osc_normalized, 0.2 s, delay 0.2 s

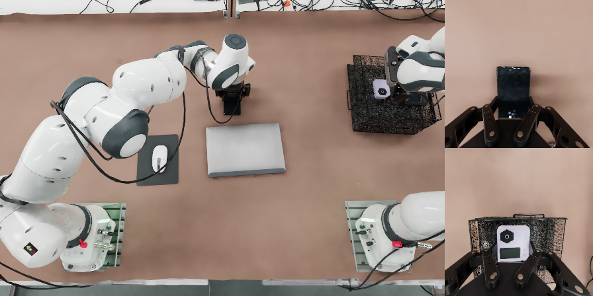R 464 -562 173, 11 0 -99, 99 -8 11, 76. L 524 0 8, 0 0 -100, -1 -100 0, 73. Camera -48 35 1022, 32 1 -95, -1 -100 -1

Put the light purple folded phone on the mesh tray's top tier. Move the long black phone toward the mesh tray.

[0.002, -0.001, -0.038, 0.000, 0.000, 0.000, 0.20, 0.001, -0.002, -0.001, 0.000, 0.000, 0.000, 0.27]
